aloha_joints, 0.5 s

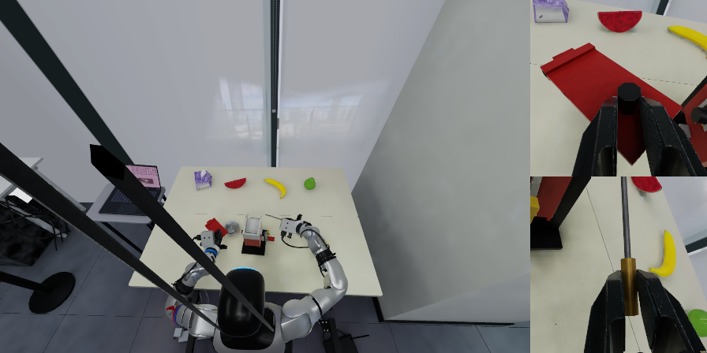R joints -60 -65 42 8 27 9 37, 398 -131 165, 65 57 -50, 74 -29 61, 11. L joints -24 54 5 -39 -98 44 60, 331 171 171, 93 -4 -35, 1 -99 15, 15. Camera -76 -66 1005, 67 3 -74, 1 -100 -3
[-0.413, 0.951, 0.080, -0.680, -1.715, 0.772, 1.045, 0.19, -1.053, -1.142, 0.737, 0.137, 0.477, 0.154, 0.643, 0.13]

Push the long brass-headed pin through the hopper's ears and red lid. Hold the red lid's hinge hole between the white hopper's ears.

[-1.081, 0.959, -0.202, -0.249, -1.839, 1.108, 0.572, 0.00, -1.176, -1.134, 0.766, 0.267, 0.342, -0.069, 0.825, 0.00]
